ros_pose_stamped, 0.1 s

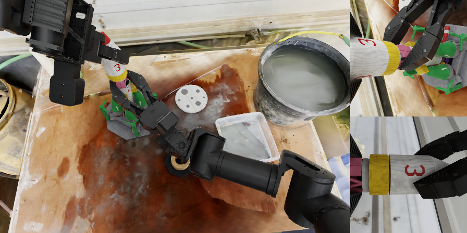R 546 124 222, 74 63 26, 65 -76 0, 44. L 548 123 315, 51 -18 -84, 33 94 0, 55. Camera 155 -5 761, 44 -3 -90, -7 -100 0
right_pose: {position: {x: 0.5456, y: 0.1237, z: 0.2220}, orientation: {x: -0.571, y: -0.211, z: -0.745, w: 0.273}}
right_gripper: {position: 0.0443}
left_pose: {position: {x: 0.5479, y: 0.1235, z: 0.3153}, orientation: {x: 0.161, y: 0.946, z: -0.046, w: 0.278}}
left_gripper: {position: 0.0547}

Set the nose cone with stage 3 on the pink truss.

right_gripper: {position: 0.0000}
left_pose: {position: {x: 0.5478, y: 0.1234, z: 0.3103}, orientation: {x: 0.161, y: 0.946, z: -0.047, w: 0.279}}
left_gripper: {position: 0.0137}
